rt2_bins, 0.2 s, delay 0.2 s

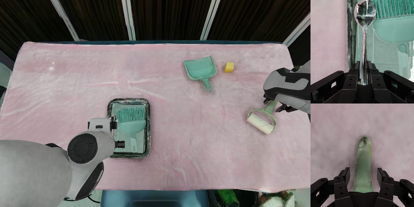R 552 -495 28, 0 0 -100, -62 -78 0, 48. L 362 180 38, 23 3 -97, 6 -100 -1, 13. Camera 204 -6 833, 39 2 -92, 3 -100 -1

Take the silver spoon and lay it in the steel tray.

0 128 128 128 128 128 128 139 128 128 131 128 129 127 186
